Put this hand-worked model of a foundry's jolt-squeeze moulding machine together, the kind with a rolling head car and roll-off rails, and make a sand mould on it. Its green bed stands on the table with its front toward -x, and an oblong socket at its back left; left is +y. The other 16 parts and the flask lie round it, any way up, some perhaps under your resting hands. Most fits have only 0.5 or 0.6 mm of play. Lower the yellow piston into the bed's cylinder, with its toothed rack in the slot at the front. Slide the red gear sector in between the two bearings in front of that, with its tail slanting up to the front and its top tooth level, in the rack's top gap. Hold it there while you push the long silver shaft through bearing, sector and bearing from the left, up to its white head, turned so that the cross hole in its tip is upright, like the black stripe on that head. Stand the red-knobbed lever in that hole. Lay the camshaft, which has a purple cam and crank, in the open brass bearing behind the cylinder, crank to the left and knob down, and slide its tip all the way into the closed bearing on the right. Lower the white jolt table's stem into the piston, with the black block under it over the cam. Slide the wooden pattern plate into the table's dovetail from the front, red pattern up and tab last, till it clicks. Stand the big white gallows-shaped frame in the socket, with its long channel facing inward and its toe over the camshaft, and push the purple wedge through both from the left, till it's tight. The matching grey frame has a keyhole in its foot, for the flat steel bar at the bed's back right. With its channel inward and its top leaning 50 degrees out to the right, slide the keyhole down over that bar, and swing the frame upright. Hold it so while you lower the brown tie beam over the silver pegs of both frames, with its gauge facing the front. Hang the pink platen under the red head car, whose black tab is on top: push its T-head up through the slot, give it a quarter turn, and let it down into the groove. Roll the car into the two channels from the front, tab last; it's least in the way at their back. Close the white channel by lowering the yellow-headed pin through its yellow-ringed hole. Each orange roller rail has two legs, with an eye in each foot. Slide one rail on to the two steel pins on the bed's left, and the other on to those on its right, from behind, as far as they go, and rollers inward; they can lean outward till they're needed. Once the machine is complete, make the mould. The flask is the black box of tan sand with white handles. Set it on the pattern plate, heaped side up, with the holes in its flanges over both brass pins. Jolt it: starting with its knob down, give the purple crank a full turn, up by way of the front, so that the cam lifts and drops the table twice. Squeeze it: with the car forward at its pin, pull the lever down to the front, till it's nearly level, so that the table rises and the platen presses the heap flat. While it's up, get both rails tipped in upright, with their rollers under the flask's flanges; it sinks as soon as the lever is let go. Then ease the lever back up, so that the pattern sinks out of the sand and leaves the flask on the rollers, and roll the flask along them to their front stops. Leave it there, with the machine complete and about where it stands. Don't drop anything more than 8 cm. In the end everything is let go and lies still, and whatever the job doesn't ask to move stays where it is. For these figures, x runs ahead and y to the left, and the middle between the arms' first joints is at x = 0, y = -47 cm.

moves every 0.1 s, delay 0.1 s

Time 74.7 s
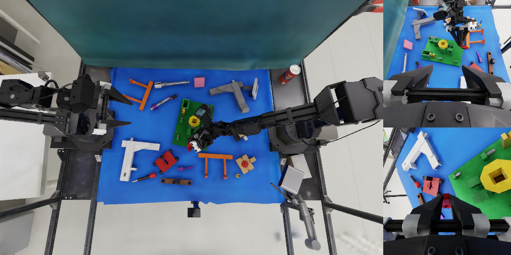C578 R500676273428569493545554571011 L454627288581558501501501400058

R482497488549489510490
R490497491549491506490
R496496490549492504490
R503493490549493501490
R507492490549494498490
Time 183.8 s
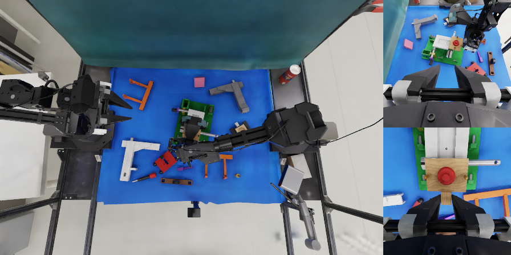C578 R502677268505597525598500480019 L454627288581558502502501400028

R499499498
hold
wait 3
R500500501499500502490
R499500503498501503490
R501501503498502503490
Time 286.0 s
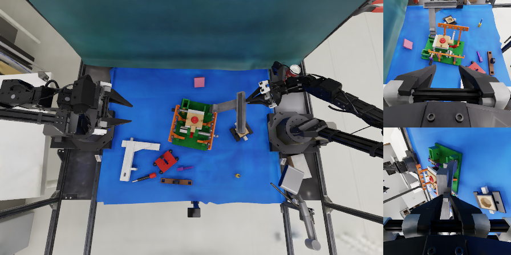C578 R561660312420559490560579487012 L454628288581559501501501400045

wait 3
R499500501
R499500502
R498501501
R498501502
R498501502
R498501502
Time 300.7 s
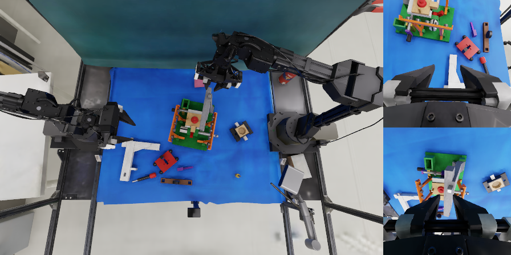C578 R521639318476597493597523488025 L447658275558581490495492400050

R504474510510498521500 L457565485502504521500
R504478509508499517500 L453563489504504521500
R503483506505499511500 L455553496506504519500
R502485505503500507500 L459544501506504516500
R502488504502501504500 L469530503505502511500
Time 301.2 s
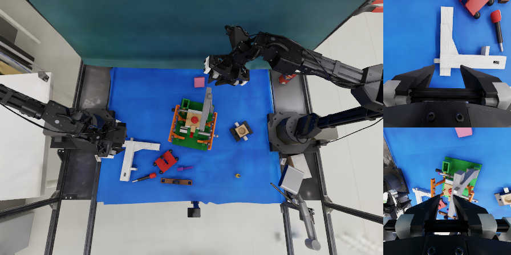C578 R521635319459591499591541493025 L430681270534594491493494400050

R502489504502500503500 L476522505504501508500
R502489504502500503500 L486512503503501504500
R502488504502501503500 L493506503
R502490504502501503500 L496504502
R500493502 L497503502
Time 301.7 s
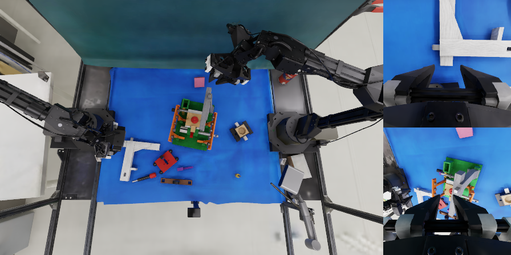C578 R522633320458591500590542494025 L424688270526596495492497400050

R500496502 L497503502
L497502502
L498502502
L499501501
hold
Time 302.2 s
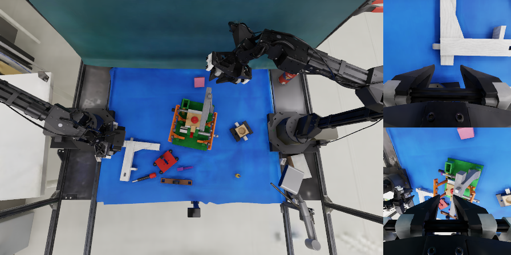C578 R522632320456590501590544494025 L423688271525597496492498400050

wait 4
L502508500
L503515500
L503514500
L504512500
L503511500
L503510501
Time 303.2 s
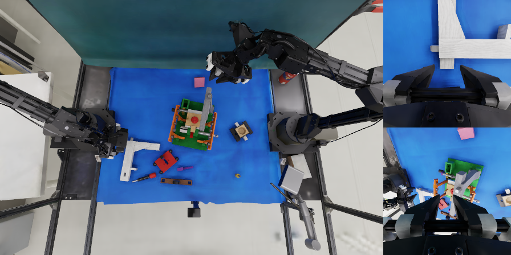C578 R522632320456590501590544494025 L424694270525597496491498400050

L502508501
L503507501
L503507501499500500500
L502506501
L502504501
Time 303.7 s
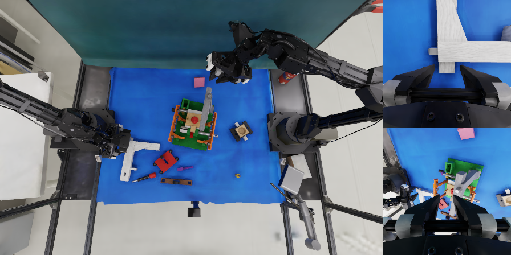C578 R522632320456590501590544494025 L424697270525597495490498401050

L501504501
L501502501
hold
hold
hold
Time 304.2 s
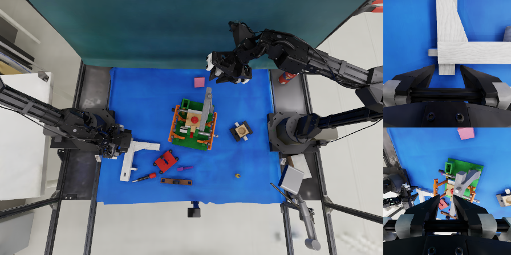C578 R522632320456590501590544494025 L425699270524597495490497400050

hold
hold
hold
hold
L501499500500500500460
L501499500500500499460
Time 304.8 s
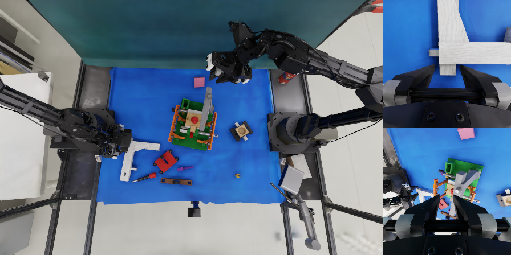C578 R522632320456590501590544494025 L425699271525597495491497400037

L500500500500499500464
L500500499500500500471
L501499499500500500471
L500500499500500500471
hold
hold
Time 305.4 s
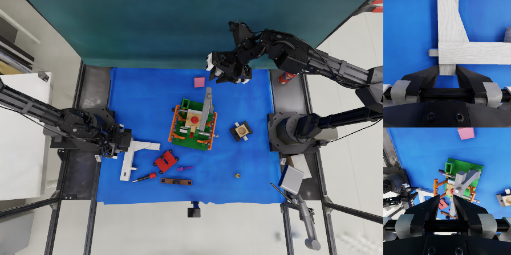C578 R522632320456590501590544494025 L425699271525597495491497400030

hold
hold
L500494500
L500488501
L506475499500501498490
L513463496499502495490
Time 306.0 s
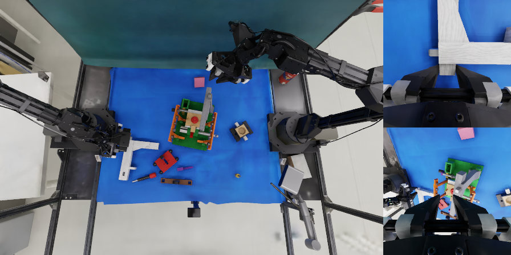C578 R522632320456590501590544494025 L424696271524597496490499400030

L531457488500508486490
L548454481500514478490
L557450473501519473490
L560447469501521471490
L556443464501523470490
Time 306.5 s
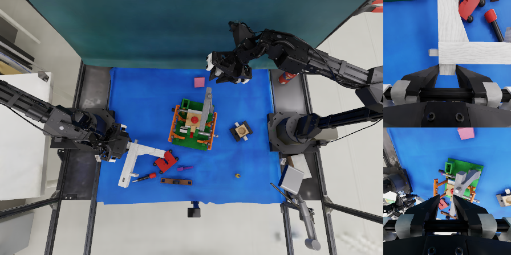C578 R522632320456590501590544494025 L441677264549587490471506405030

L553441461500523469490
L546437457500523470490
L541435455500524470490
L538430456499522469490
L537427459499521469490
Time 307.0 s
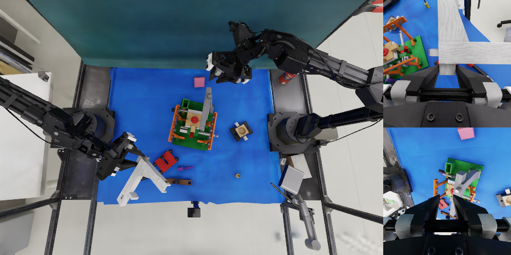C578 R522632320456590501590544494025 L459654247574560470446526420030

L536424468499518469490
L536421476498516468490
L539420493499511468490
L541420506499508469490
L540423523501505470490
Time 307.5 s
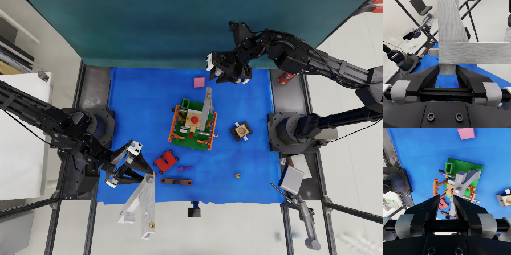C578 R522632320456590501590544494025 L473627238583528452445550434030

L538428535503502471490
L533434548504498474490
L529439555504495476490
L523445563504493478490
L518449567504492480490
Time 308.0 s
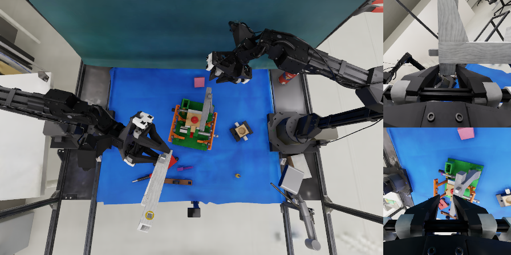C578 R522632320456590501590544494025 L488603255588499452468573439030

L511455572506491481490
L506457573508491482490
L500463574509490484490
L496467574511490485490
L492475574513491487490
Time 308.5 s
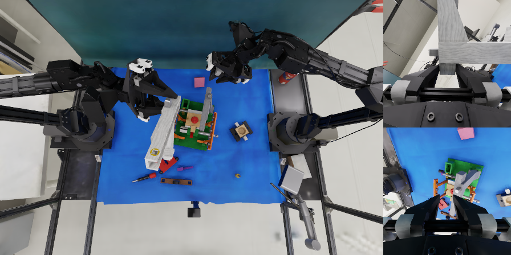C578 R522632320456590501590544494025 L493590286591484463494585448030

L489481575515491488490
L489495575517491490490
L489506574518492492490
L496525563517495496490
L502539550516497499490
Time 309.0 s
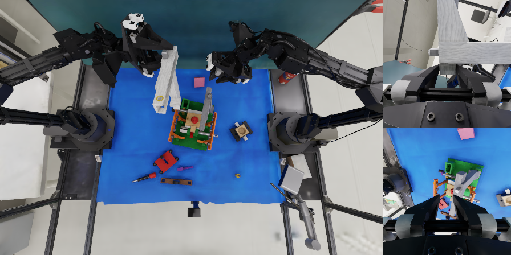C578 R522632320456590501590544494025 L490594321594483469509597476030

L511551530513501501490
L517556514510503502490
L518556504508505503490
L516556498507505503490
L513554493507506502490
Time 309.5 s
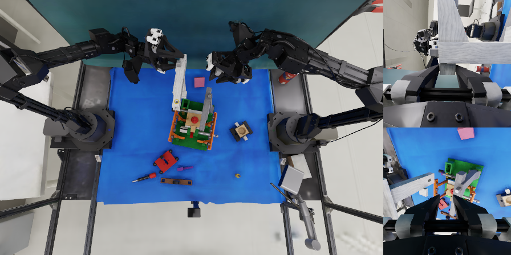C578 R522632320456590501590544494025 L498623329593497463502600495030

L510553492506506502490
L505540494503504500490
L501528496
L500513498
L499506500
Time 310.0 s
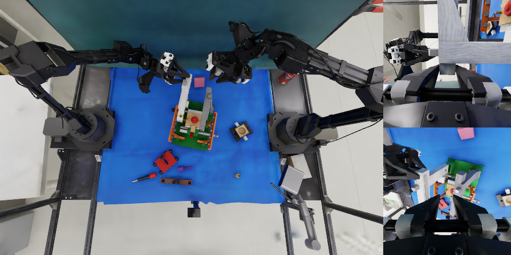C578 R522632320456590501590544494025 L500643326590503457498600502030

L500498500
L499493500
L499491500
L499490500
L499490500
L499490500
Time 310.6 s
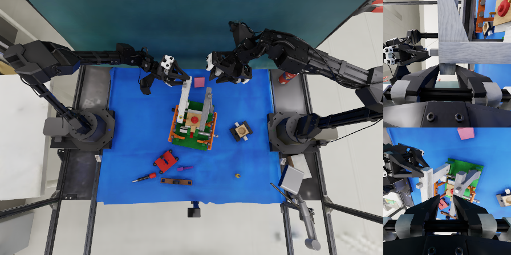C578 R522632320456590501590544494025 L500646326590502457498600501030

L500491500
L499492501
L499492501
L500495500
hold
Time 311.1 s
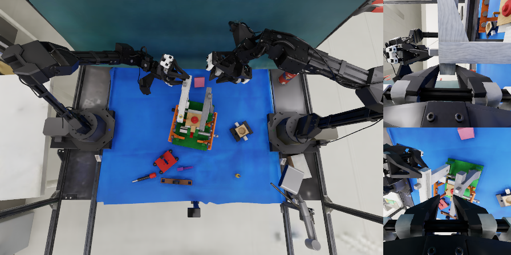C578 R522632320456590501590544494025 L500644326590500457500600500030

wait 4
L499500500
L499501499
L499502499
L499503498
L498504498
L499504499
L499504499
